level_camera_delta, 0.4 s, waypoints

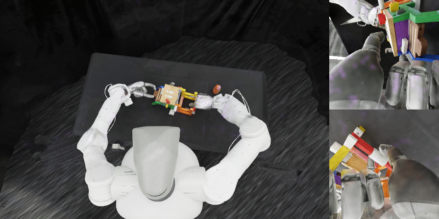R 187 1246 418, -24 91 33, 91 33 -25, 23, tips -44 -79 197, -42 -109 197, -24 -78 98, -3 -82 92, 18 -87 80. L -81 1173 467, 88 33 -34, 15 49 86, 57, tips -51 61 200, -50 129 200, -25 75 101, -5 78 96, 15 80 86. Camera 1288, -1 96 30, 100 1 0

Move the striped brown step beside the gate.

R504497503500500500520t496508503i496489503r500500500 L500500500500500500502t500501500i500499500l500500500
